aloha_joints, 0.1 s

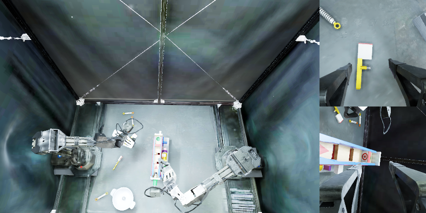R joints 31 14 -5 -66 86 15, -55 -6 288, 77 49 -41, 40 13 91, 40. L joints 13 -12 53 48 29 -84, 140 183 76, 44 -36 -82, -55 -83 7, 54. Camera -219 19 1244, 45 -2 -89, 1 -100 2
[0.218, -0.217, 0.932, 0.843, 0.503, -1.471, 0.85, 0.544, 0.237, -0.086, -1.158, 1.499, 0.260, 0.63]

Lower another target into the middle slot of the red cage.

[0.220, -0.191, 0.968, 0.891, 0.471, -1.455, 0.86, 0.544, 0.237, -0.086, -1.158, 1.499, 0.260, 0.63]
